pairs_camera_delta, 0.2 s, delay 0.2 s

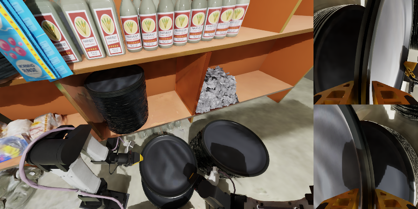R 191 375 549, -26 9 96, 70 70 13, 16. L -95 321 637, 88 23 41, 46 -59 -66, 16. Camera 865, -8 -72 -69

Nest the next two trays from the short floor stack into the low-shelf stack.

R: position x=-29 y=-93 z=-39 rotation rx=+6.4 ry=-8.1 rz=+4.7 grip=-4 | L: position x=-5 y=-80 z=-47 rotation rx=+5.3 ry=+4.0 rz=-6.0 grip=-6
